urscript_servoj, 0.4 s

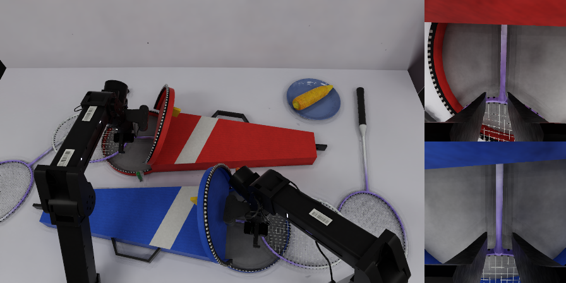R joints 41 93 68 -66 1 -40, 210 -120 38, 0 0 -100, 99 -14 0, 29. L joints -3 127 114 -62 2 86, 491 269 54, 27 -5 -96, -96 -1 -27, 29. Camera -41 -2 880, 52 1 -85, 1 -100 0
servoj([0.7200, 1.6162, 1.1899, -1.1453, 0.0101, -0.7006]) # right
rq_move(170) # right
servoj([-0.0592, 2.2107, 1.9830, -1.0793, 0.0328, 1.5015]) # left
rq_move(170) # left

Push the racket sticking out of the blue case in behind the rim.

servoj([0.6688, 1.5463, 1.2404, -1.2631, -0.0009, -0.7507]) # right
rq_move(167) # right
servoj([0.0189, 2.2020, 2.0268, -1.1419, 0.0208, 1.5884]) # left
rq_move(169) # left
